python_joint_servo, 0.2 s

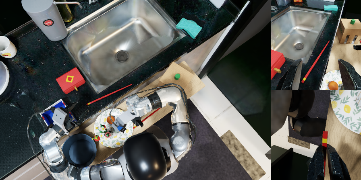R joints -84 -31 67 -21 30 74 78, 162 -19 22, -38 5 -93, 86 38 -33, 6. L joints -21 70 32 -15 -52 64 -65, 273 183 180, 55 -79 -27, -82 -57 3, 54. Camera 4 45 1070, 29 -10 -95, -33 -95 0
right.servo_j([-1.468, -0.544, 1.167, -0.369, 0.520, 1.296, 1.358])
right.gripper.move(0.006)
left.servo_j([-0.372, 1.227, 0.551, -0.260, -0.912, 1.109, -1.137])
left.gripper.move(0.054)

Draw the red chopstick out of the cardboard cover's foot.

right.servo_j([-1.676, -0.509, 1.159, -0.257, 0.646, 1.366, 1.343])
right.gripper.move(0.000)
left.servo_j([-0.383, 1.234, 0.558, -0.267, -0.921, 1.117, -1.132])
